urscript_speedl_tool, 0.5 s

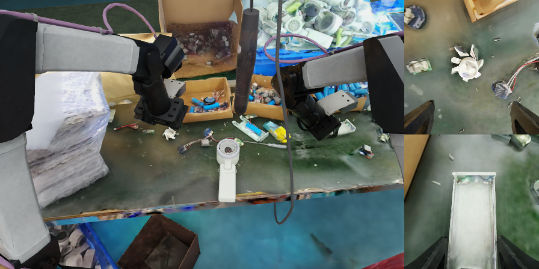R 323 546 492, 66 73 15, 27 -5 -96, 42. L -114 489 473, 5 97 24, 94 4 -34, 65. Camera 569, -3 75 66, 100 4 0

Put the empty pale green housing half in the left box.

speedl(in_tool([0.008, 0.002, -0.008, 0.00, 0.01, 0.00]), a=5) # right
rq_move(255) # right
speedl(in_tool([0.002, 0.000, -0.001, 0.00, 0.01, 0.00]), a=5) # left
rq_move(65) # left
